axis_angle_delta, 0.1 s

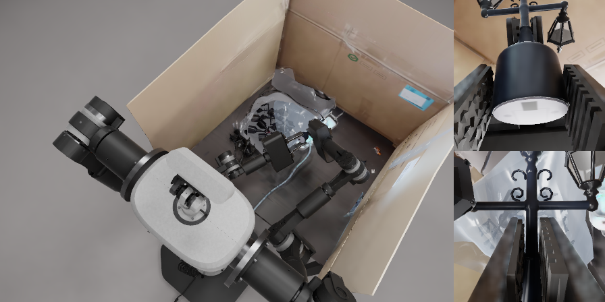R 557 -74 169, 38 59 -71, -24 -68 -69, 8. L 504 -64 177, 91 -39 13, 18 66 73, 34. Camera -102 -191 1559, 27 21 -94, 62 -78 0

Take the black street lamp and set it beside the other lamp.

right gripper: 0.0
left position: 0.0 0.0 0.0; rotation: 0.73 -0.67 0.10 0.1; gripper: 5.5
